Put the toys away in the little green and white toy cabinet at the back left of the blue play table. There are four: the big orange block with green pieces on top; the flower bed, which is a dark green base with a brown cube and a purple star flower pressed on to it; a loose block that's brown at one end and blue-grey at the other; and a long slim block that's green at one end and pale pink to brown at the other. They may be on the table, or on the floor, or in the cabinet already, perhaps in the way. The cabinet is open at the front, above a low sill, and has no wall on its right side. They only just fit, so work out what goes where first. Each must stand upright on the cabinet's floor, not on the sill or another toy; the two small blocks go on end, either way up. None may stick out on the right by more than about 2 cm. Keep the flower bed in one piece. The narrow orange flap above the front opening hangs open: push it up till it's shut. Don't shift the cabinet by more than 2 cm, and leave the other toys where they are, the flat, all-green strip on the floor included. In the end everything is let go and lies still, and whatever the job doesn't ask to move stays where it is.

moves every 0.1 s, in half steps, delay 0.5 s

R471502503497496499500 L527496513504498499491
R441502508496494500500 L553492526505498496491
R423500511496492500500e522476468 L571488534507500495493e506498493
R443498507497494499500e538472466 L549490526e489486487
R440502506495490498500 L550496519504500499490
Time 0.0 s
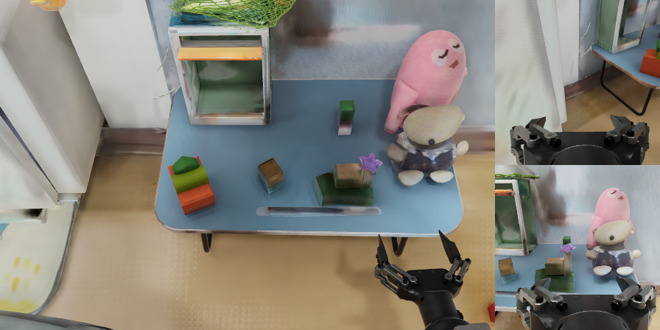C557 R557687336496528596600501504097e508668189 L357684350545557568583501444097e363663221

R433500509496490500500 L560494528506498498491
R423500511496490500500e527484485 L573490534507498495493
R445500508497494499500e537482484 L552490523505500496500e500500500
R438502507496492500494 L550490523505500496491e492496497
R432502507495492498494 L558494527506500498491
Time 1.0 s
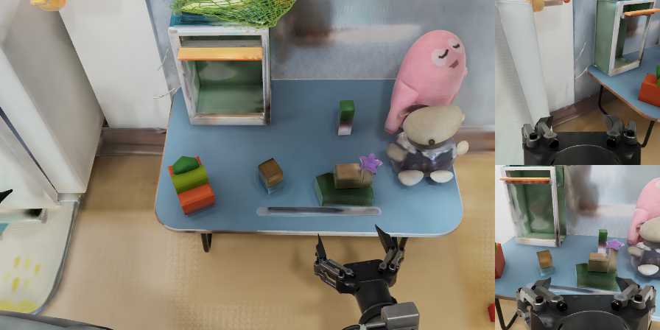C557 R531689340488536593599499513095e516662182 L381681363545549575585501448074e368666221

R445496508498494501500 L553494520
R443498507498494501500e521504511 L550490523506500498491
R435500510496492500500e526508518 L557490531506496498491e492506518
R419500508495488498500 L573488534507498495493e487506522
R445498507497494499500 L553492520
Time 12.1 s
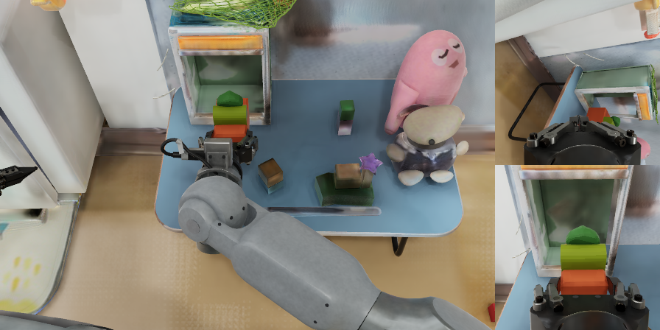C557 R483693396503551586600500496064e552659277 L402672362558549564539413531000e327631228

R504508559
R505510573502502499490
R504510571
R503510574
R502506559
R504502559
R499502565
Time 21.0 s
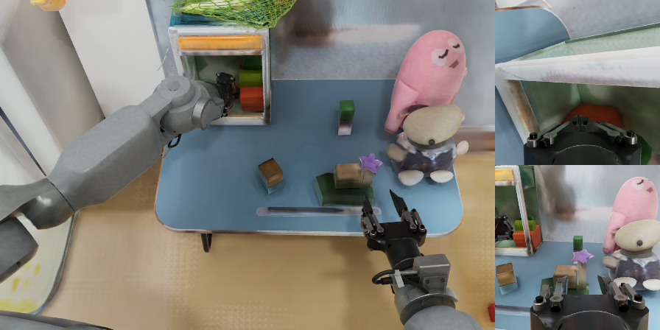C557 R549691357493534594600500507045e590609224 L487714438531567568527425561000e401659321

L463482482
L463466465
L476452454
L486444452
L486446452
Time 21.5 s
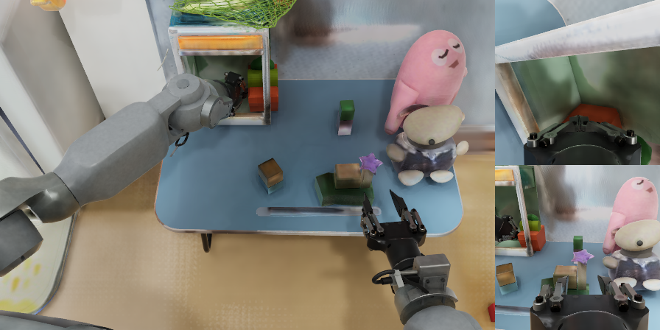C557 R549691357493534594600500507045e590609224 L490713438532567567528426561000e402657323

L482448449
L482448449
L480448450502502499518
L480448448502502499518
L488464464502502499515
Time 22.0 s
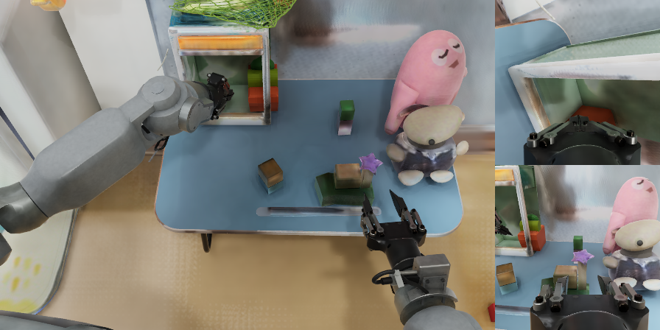C557 R549691357493534594600500507045e590609224 L482704429531567567528426561000e390659320

L498482479505504502533e497514482
L497498486507506506529e500518478
L501506474513516510531
L501504470518524514516
L501510463522528517512
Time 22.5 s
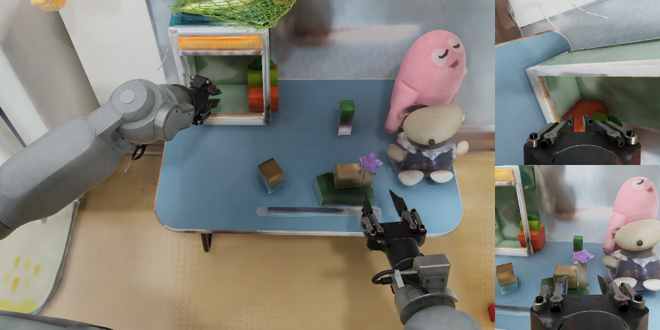C557 R549691357493534594600500507045e590609224 L477692417532567567528426561015e379660317

L503508464524528517506
L503508463524528517500
L503508463522528519500
L503508463522526519500e462494480
L503508463524526517500e463494478
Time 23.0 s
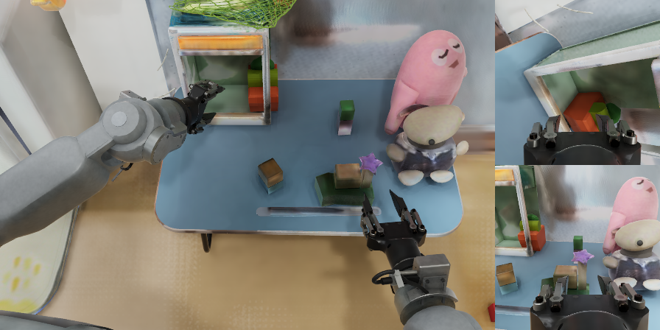C557 R549691357493534594600500507045e590609224 L477691411536561571541422547055e374661312

L504512460521528515500
L501510463522528517500
L501508463522526519500
L502512461522528519500
L503510463524528517500
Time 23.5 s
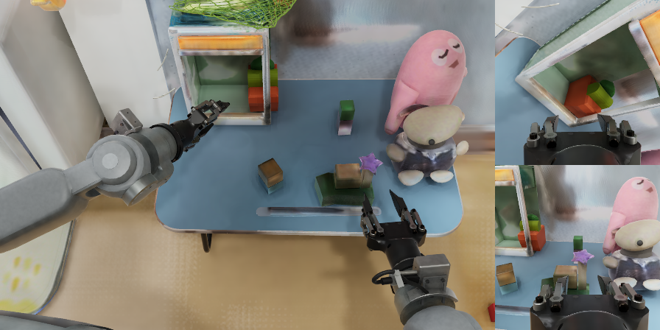C557 R549691357493534594600500507045e590609224 L478692403545551573561423517059e363659308

L500510466524526517500e470484488
L501512463522526517500
L500512461522528517500
L499510464522528519500
L500508466522526519500
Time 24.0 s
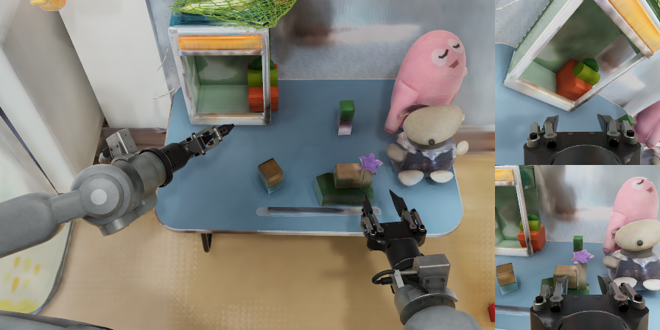C557 R549691357493534594600500507045e590609224 L479694394556544571573433484059e353654306

L504506466524526517500
L501508465524528517500
L500510466522526517500
L498510468522526519500e483486494
L501508465524528517500e485488495
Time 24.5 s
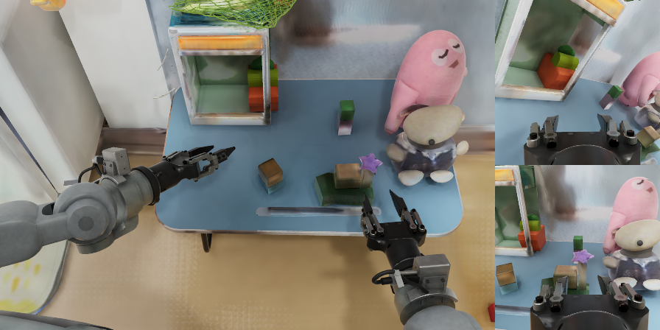C557 R549691357493534594600500507045e590609224 L479696385566539565574452453059e346649304

L498508467524526517500
L498510468524526517500
L503508469522526517500
L510512487513516512500
L519512504507508506500
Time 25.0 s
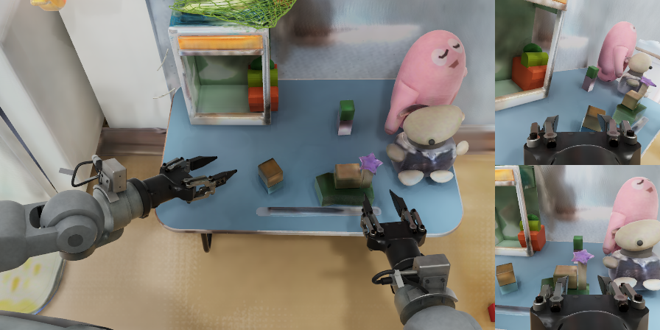C557 R549691357493534594600500507045e590609224 L480697376575536555564475428059e342644305

L521512509
L514512509503502503500
L509512507
L508510505
L507508506503502501500
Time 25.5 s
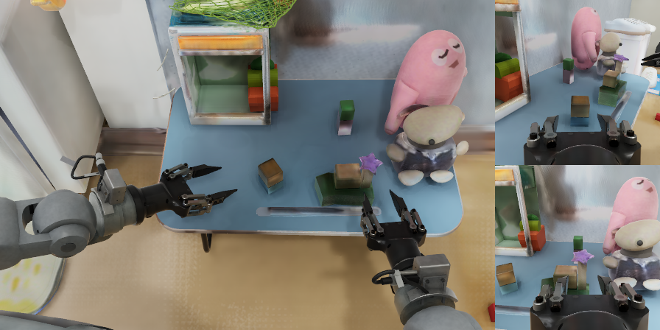C557 R549691357493534594600500507045e590609224 L482699370581537546551496414059e340641306

L508506505
L507506508e508512499
L508506505501502502500
L501504504
L498502505
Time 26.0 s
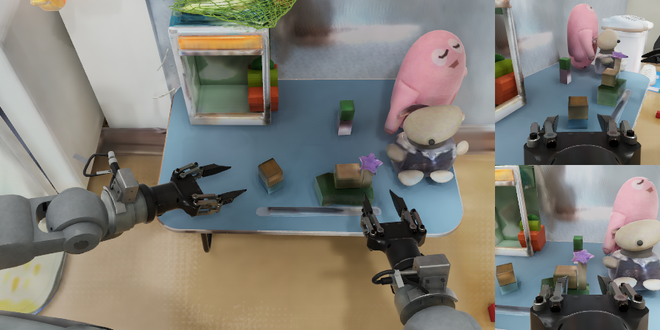C557 R549691357493534594600500507045e590609224 L486701371581537545549498413059e344643308

L498500505
L498500505
L498500505
L498500505
hold
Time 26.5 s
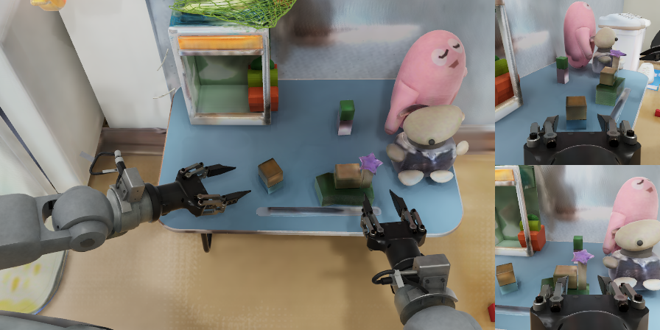C557 R549691357493534594600500507045e590609224 L488702371582538544548499412059e345645308

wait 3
R498510529 L524512512500498500500
R498520555 L548524524502496499500
R497512546 L539520517
R496512545 L533526519
R496520555 L546528529
R496514551 L545522521
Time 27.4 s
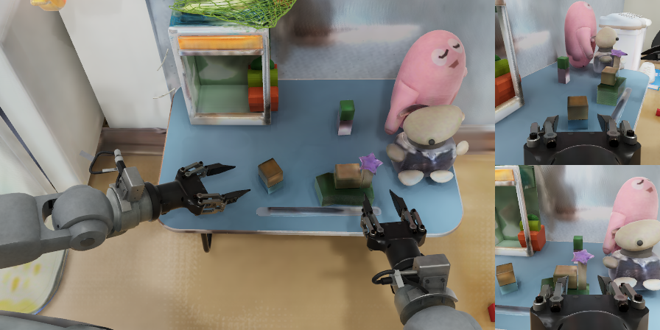C557 R548691357493534594600500507045e589610225 L488702372581538544548499412059e346646309

R496510534 L525518516e530520501
R498504516499498498460 L507514508499500503460e513514495
R500500506499498498460 L503506501498500501460
R503496501500500500467 L497504499498500501460
R503498501500500500485 L499504498500500500461
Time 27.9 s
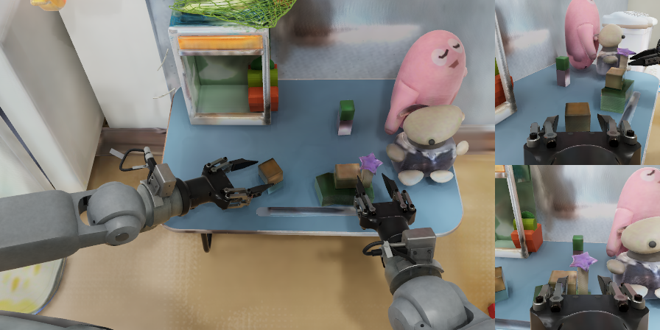C557 R548696370493534594600501507045e588621230 L500707378581537546549500413059e357652312

R503498501500500500485 L499502498500498500461
R503498501500500500485 L499502498500498500461
R502480499 L501488497
R502464499 L501474497
R481446512 L485450499500496500490
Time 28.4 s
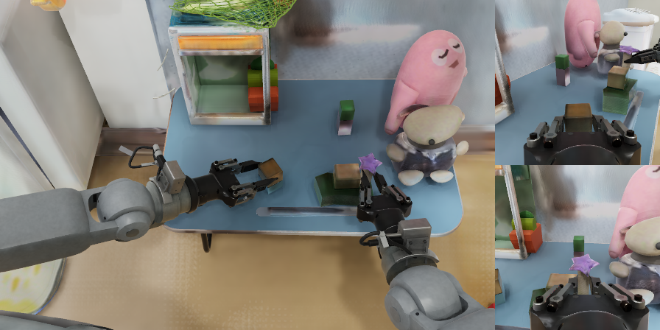C557 R547697373493534594600500508016e587624232 L502709379581537545549500413039e360654313

R463440521502502499490 L470432505501492497490
R444456528 L450448504501488497490
R434480530501502502490e483556522 L436476501501486497490
R434496528e477566524 L430496497500484500490e455500455
R432490531501502504490 L431492499500482500490e458500452
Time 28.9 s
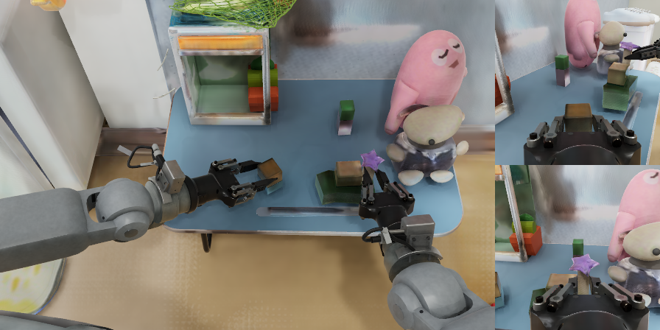C557 R547693373493535593600500507016e587623232 L501706379580538546550500413039e359653312

R435492532503504503490 L432488501499482498490
R432492531 L430490502499484498490
R430498529501502504490 L430492502502484499490
R434498530 L430492502502482499490
R434498530501502502490 L430492502499482498490e467488459
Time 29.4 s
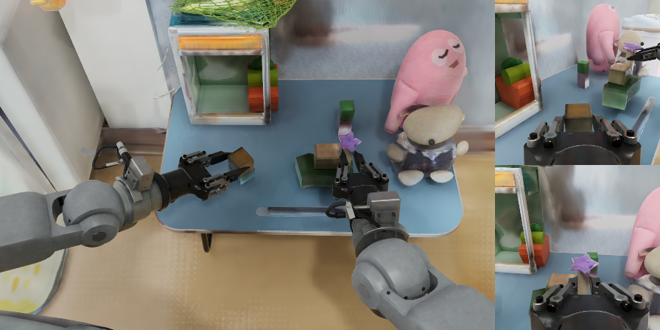C557 R536687379496536593600499504016e584631236 L486699380574538556560500420039e348650306

R436498529 L430492502499484498490e467488459
R434498530501502502490 L429492504500484500490
R436498529e451554539 L429492504500482500490
R434498530499502503490e446554538 L430490502502482499490
R439496530499504503490 L429494500502484499490
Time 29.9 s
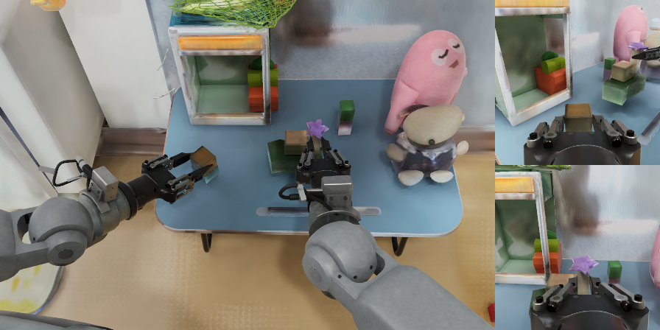C557 R522686386499534594600500501016e577643245 L468698381564538566572500430039e338645297

R435494532501504502490 L430494502499484498490
R431496533 L460494501499490498490e487490477
R431500531501502502490 L489494500e499504486
R440498528 L502496499
R461500515 L503496501
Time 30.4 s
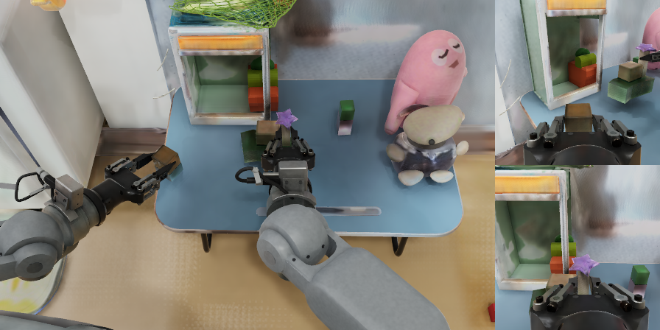C557 R509686393502535594600499498016e567655255 L449697382554538575581500442039e331640290

R470498512e469518514
R473498513500502500490e465520514
R468498512
R473498513
R478498511
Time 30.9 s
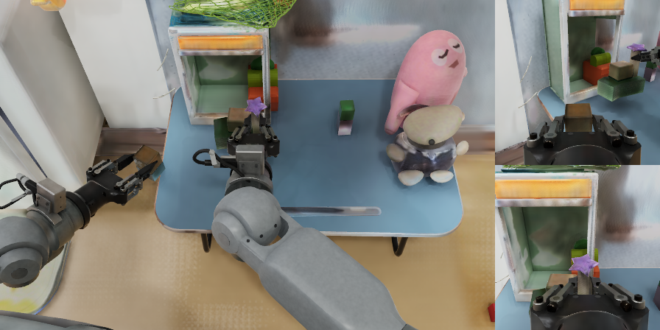C557 R495686400504535594600500495016e555662265 L442697382550538578585499447039e327638286

R481498507500502500490
R483498507
R483498507
R487500505
R487500505
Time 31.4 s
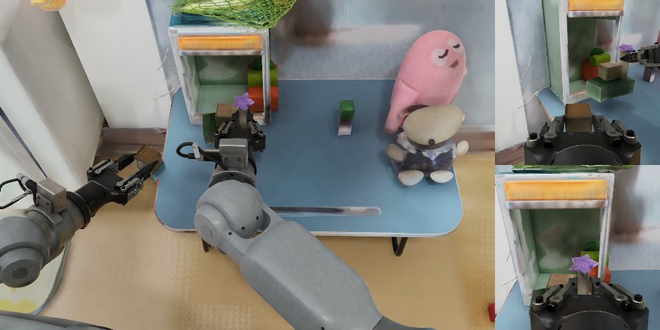C557 R490685403505535594600500494016e549665268 L442697382550538578585499447039e327638286

R487498505
R490498502
R494498500
hold
hold
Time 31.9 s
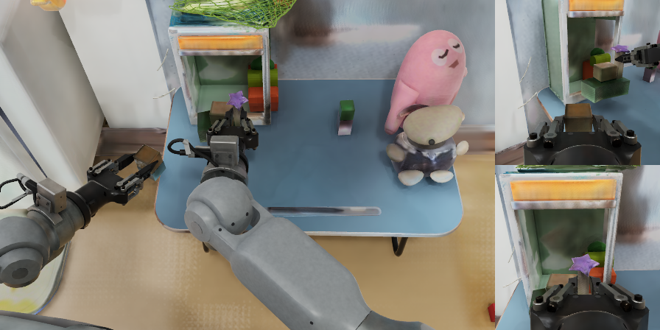C557 R487685405506535594600500493016e546666270 L442697382550537578585499447039e328638286

hold
hold
hold
hold
hold
R503504529
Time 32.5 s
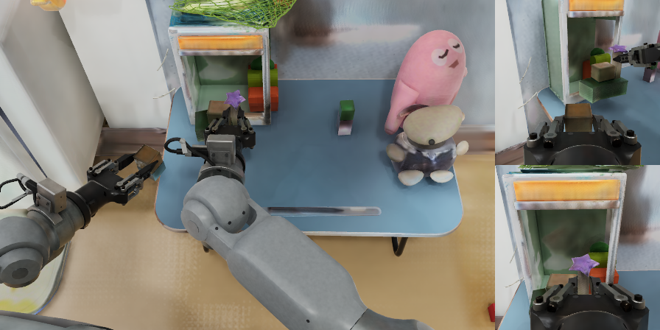C557 R486685405506535594600500493016e545666271 L442697382550537578585499447039e328638286

R504510559
R506508547
R504508543498500501490
R499506552
R501502564
R499504563
R499504563
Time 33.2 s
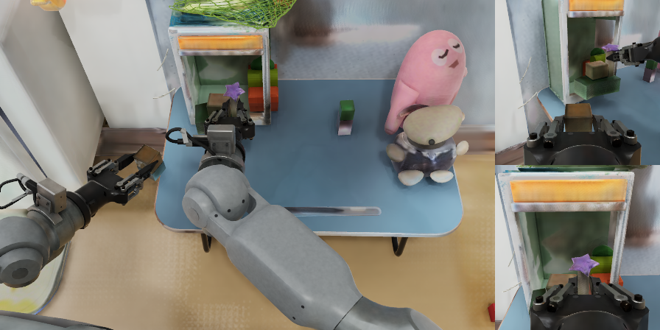C557 R486686411506534594600500494016e544665275 L442697382550537578585499447039e328638286

R501502564
R500510556
R500518545
R501518525
R502518516
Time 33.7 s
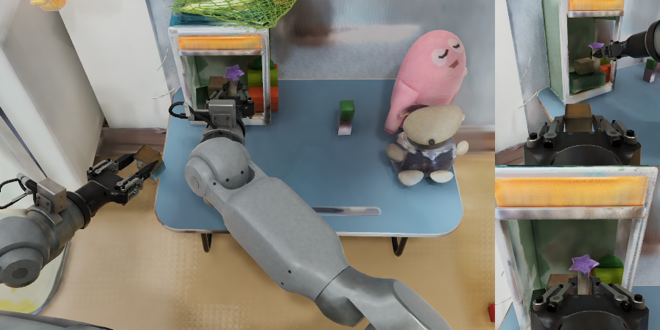C557 R485687425505535594600500495016e539663284 L442697382550537578585499447039e328638286

R499520515
R499520515
R500514511
R501512508e503486514
R499512509e506486515
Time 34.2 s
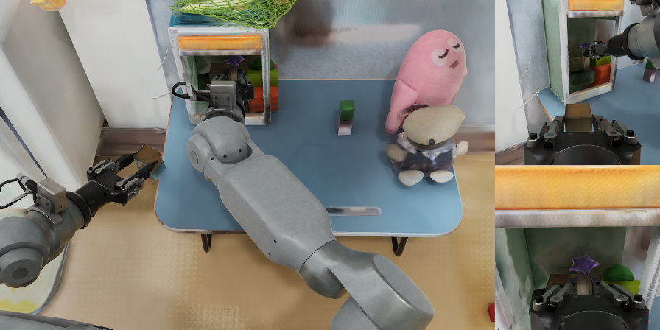C557 R485689436505535593600500494016e533660291 L442697382550537578585499447039e328638286

R503514507
R506518504
R500514504
R500508504
hold
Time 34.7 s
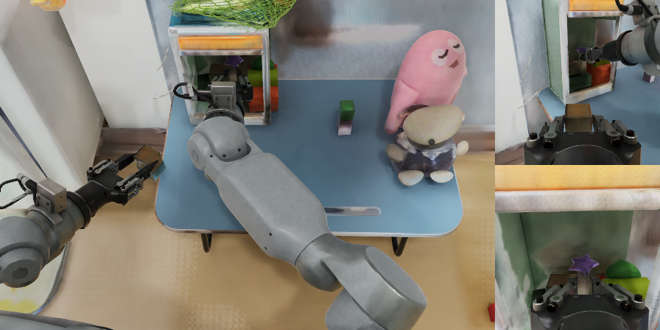C557 R485693439505535594600501494016e532659293 L442697382550537578585499447039e328638286

hold
hold
hold
R500500500500500500514
R500500500498500501510
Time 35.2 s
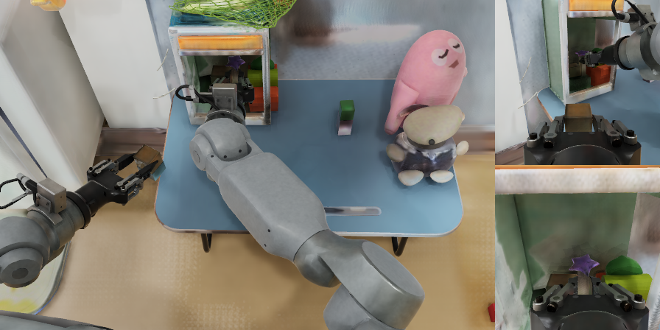C557 R485696440506535593600500494016e531658295 L442697382550537578585499447039e328638286

R500500500498500501508
hold
hold
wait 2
R499496487
R499492475
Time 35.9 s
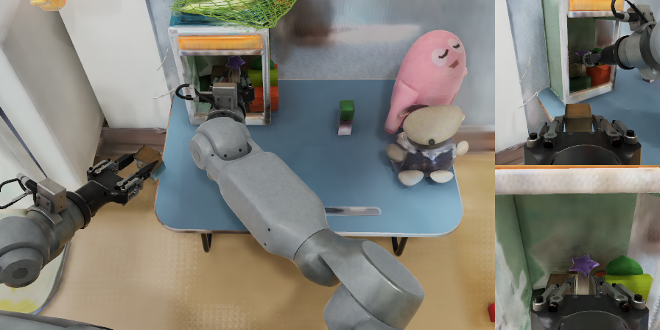C557 R485696440505536593600500494025e532658294 L442697382550537578585499447039e328638286

R498486451
R501478435
R498474434
R499474436
R499474432
R498474430
R503474441500498500483
R510474449498496501483
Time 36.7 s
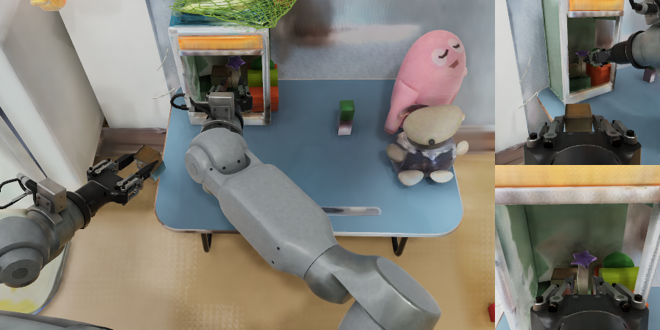C557 R484692430506536593600500494025e536660289 L442697382550537578585499447039e328638286

R539494472496492500480 L517500517500490500490
R564516492496488500490 L536500531500482500490
R586530501495490498500 L551496538500480500490
R561518502497496497500 L528502523500488500490
R558520499497492497500 L530502523500488500490
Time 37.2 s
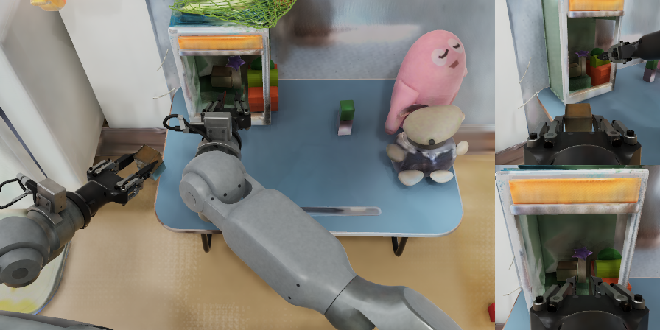C557 R484686415505536593600501495015e544662280 L442697382550537578585499447039e329639286

R558528495497482499500 L533506534499482503490
R588538494497484497500e557470454 L551500538500480500490
R562526495499492496500e531486469 L527502526500488500490e555544504
R555528509497488497500 L532506526500486500490e566546504
R549534522497476499500 L537504541500478500490
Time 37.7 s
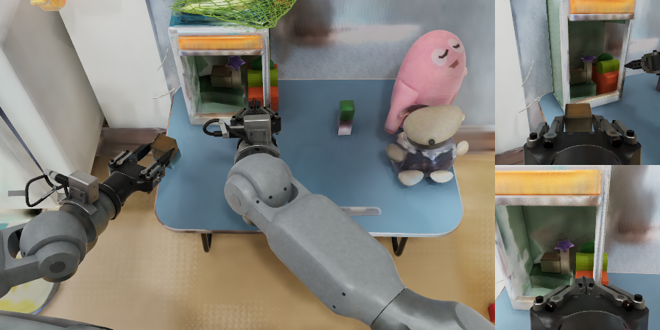C557 R495689413495540592600501505000e556657273 L450696389539537584591499459039e339651289

R571536524497482497500 L549502537500480500490
R559542535494484496500 L541504538499480503490
R537540552494480496500 L543508539498480501490
R536538559494482496500 L548502539500480500490
R514542559497490497500 L522506524501488502490e559512509
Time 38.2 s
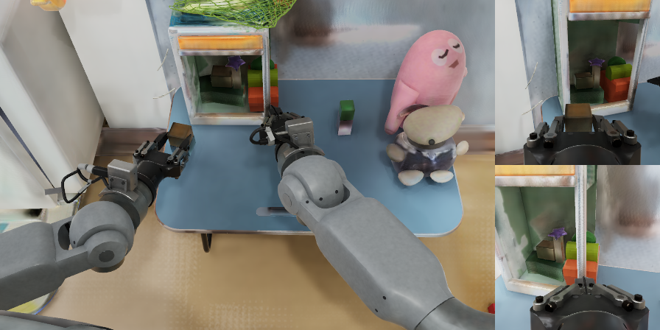C557 R505694413479541589598502522000e565652269 L459696397525537589596499473039e357664292

R496544562497496497500e446514560 L505506509
R483532539 L493508503
R480522538 L498504501
R478524543 L498504501
R471520531
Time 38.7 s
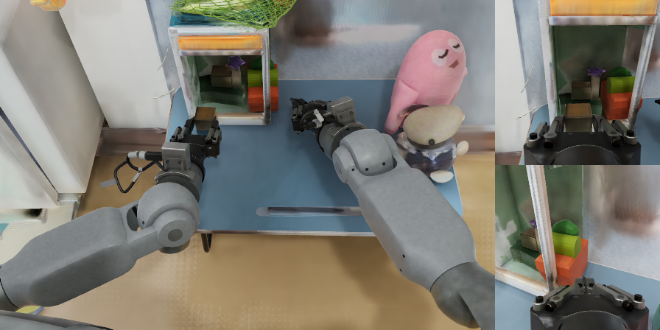C557 R515702424466544583592501538000e565646277 L470695406510537592600499490039e380672298

R475512512
R484506502
R485504499 Le494492513
R489504500 Le494492513
R493504498
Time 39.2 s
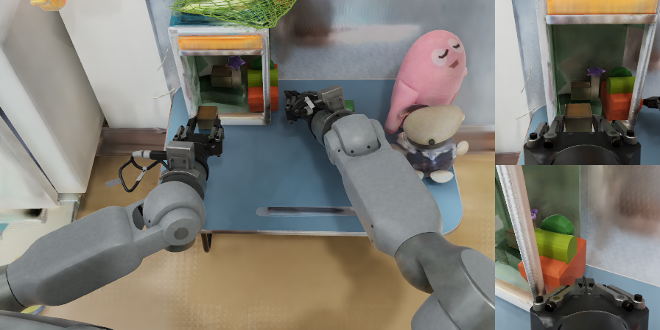C557 R510709435465546582592501540000e555648287 L470696407509537593600499491039e382672298

R517492483
R537480468
R548468453500500500514
R544464447500502500505
R537462441
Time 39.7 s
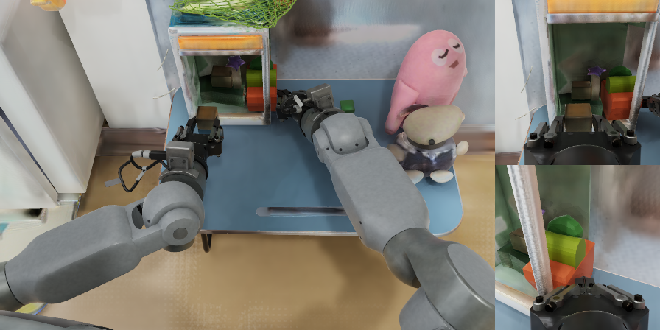C557 R507709436465546582592501539000e554648289 L470696407509537592600500491039e381672299

R525472458
R533476459499506498511e528502450
R543478451497512499512e528504440
R549472444497514499509 Le495494510
R537476462499510498500 Le496492512
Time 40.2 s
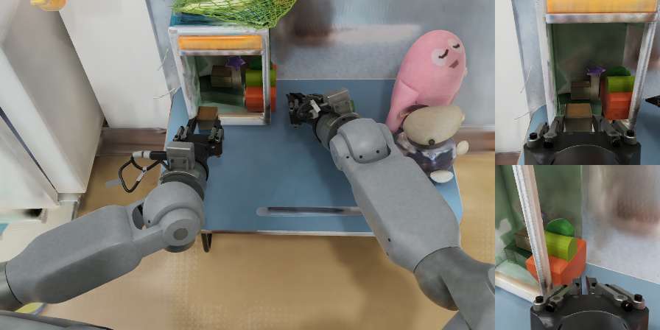C557 R513703427465546581592501539005e562647280 L470696406509537592600500491039e381672299

R536480460499510498516
R543482451496514500516
R551478444495518498512
R537480462499512498500
R532482462497510499516
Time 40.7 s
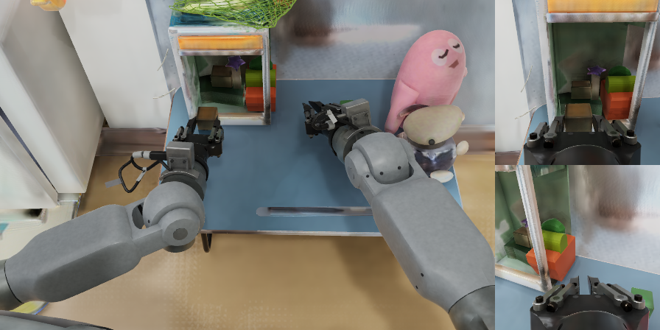C557 R522697415471548583595501532012e570646267 L470696407508537592600499491039e381671300

R540484459497514499515
R538482459497512499511
R530486467497510499500
R527488475499508498500
R517494483e515476490
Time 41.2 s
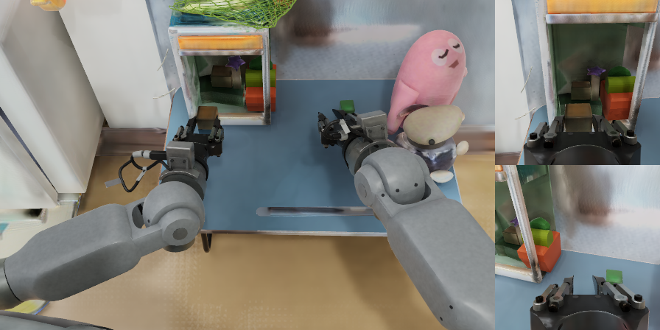C557 R532693405482550585598501521030e576643256 L470696407509537592600500491039e381671301

R516504496497504499509e510482503
R517510504497506497509 Le497494510
R513514506497506499506 Le496494512
R508512505
R508510505498504501500
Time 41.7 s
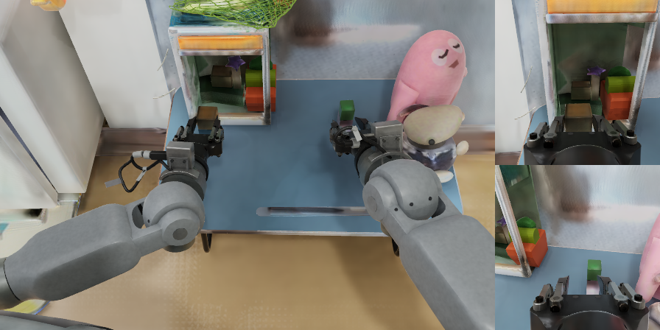C557 R539690397489552585599501512043e579640249 L470696407509537592600500491039e380671301

R508508505
R507508506500504500500e504490509
R511508506e504488511
R509510501
R507508497
